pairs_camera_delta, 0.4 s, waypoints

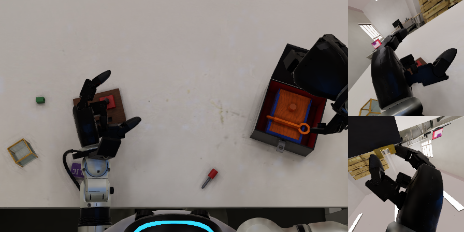R 267 -97 739, 35 -39 85, -90 -39 19, 38, tips 4 61 132, 2 107 128, -40 44 61. L -106 -40 824, 80 -56 21, 52 83 22, 94, tips -11 -29 130, -12 -142 133, -41 -42 56. Camera 874, -1 -34 -94

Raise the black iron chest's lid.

R: position x=+8 y=-17 z=+0 rotation rx=+3.4 ry=+1.3 rz=+0.2 grip=-10 thumb thumb_x=+0 thumb_y=+0 thumb_z=+0 index index_x=+0 index_y=+1 index_z=+0 | L: position x=+0 y=+0 z=+0
